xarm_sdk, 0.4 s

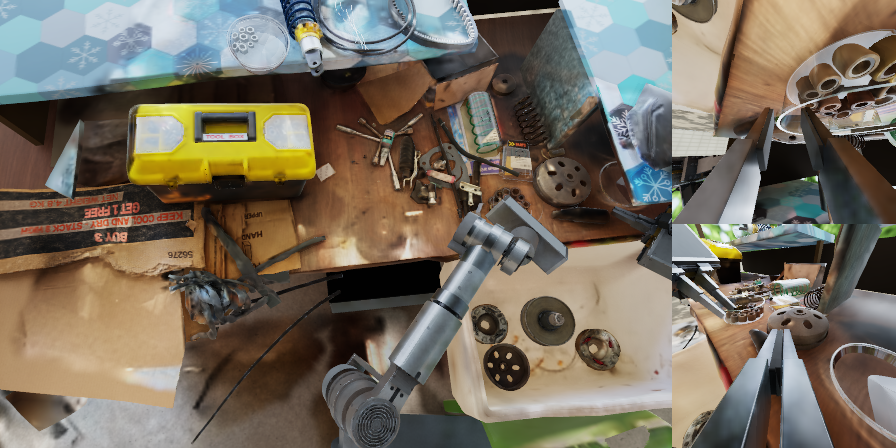R 746 -163 66, 58 78 -26, 80 -60 1, 0. L 729 7 40, 46 -48 -75, 72 69 0, 22. Camera 445 404 851, 31 3 -95, 4 -100 -2
right.set_servo_cartesian([745.6, -163.1, 65.8, 178.3, -75.1, 55.0])
right.set_gripper_position(0)
left.set_servo_cartesian([729.3, 6.6, 40.5, 179.9, 41.3, 133.6])
left.set_gripper_position(233)

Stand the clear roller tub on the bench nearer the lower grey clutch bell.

right.set_servo_cartesian([745.7, -163.0, 65.9, 178.2, -75.2, 55.2])
left.set_servo_cartesian([701.0, 38.2, 95.7, 179.5, 41.4, 133.2])
left.set_gripper_position(344)
